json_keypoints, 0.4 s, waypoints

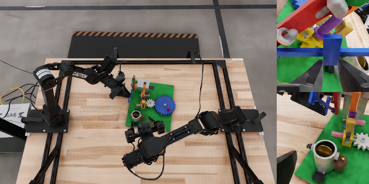R -36 16 128, 84 25 -49, 28 -96 -1, 79. L 121 79 79, -45 -81 -38, -75 12 65, 14. Camera -306 25 1042, 42 0 -91, 0 -100 -1
{"right": {"points": [-136.6, -14.1, 186.5, -49.9, 63.5, 129.0, -22.3, -31.5, 127.5]}, "left": {"points": [175.0, 175.7, 124.5, 107.9, 80.7, 90.4, 133.7, 76.7, 68.0]}}

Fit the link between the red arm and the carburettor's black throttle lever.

{"right": {"points": [-136.6, -14.1, 186.5, -50.0, 63.9, 128.9, -22.2, -31.9, 127.6]}, "left": {"points": [174.0, 171.5, 124.5, 112.2, 75.7, 85.7, 127.2, 73.4, 72.7]}}
